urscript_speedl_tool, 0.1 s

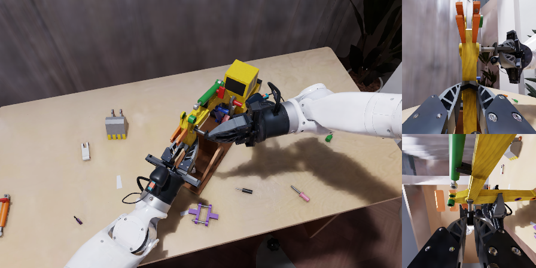R 32 579 360, -97 0 -25, 1 100 -1, 12. L -23 651 396, 49 -26 83, 86 -1 -51, 20. Camera 819, 0 84 54, 100 0 0

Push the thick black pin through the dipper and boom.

speedl(in_tool([0.005, 0.001, 0.009, 0.00, 0.00, 0.00]), a=5) # right
rq_move(255) # right
speedl(in_tool([-0.003, -0.001, -0.001, 0.02, 0.00, -0.01]), a=5) # left
rq_move(255) # left
